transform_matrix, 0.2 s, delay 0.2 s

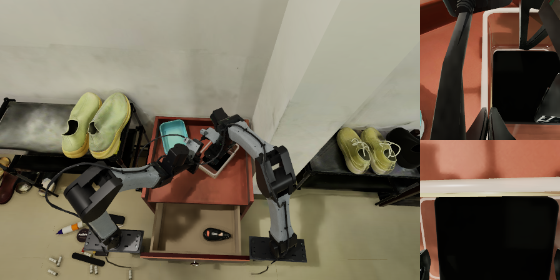R 359 -67 429, -2 20 -98, 80 -59 -14, 97. L 342 12 451, 65 -51 -56, -58 -81 8, 4. Camera -103 -37 1345, 50 0 -86, 5 -100 2
right matrix: 0.606 0.795 -0.017 0.359 0.781 -0.591 0.203 -0.067 0.151 -0.136 -0.979 0.429; gripper: 0.097
left matrix: 0.500 -0.575 0.647 0.342 -0.271 -0.814 -0.514 0.012 0.822 0.082 -0.563 0.451; gripper: 0.004

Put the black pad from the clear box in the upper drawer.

right matrix: 0.602 0.798 0.023 0.356 0.782 -0.596 0.181 -0.065 0.158 -0.091 -0.983 0.411; gripper: 0.098
left matrix: 0.494 -0.571 0.656 0.344 -0.266 -0.817 -0.511 0.013 0.828 0.078 -0.556 0.453; gripper: 0.000
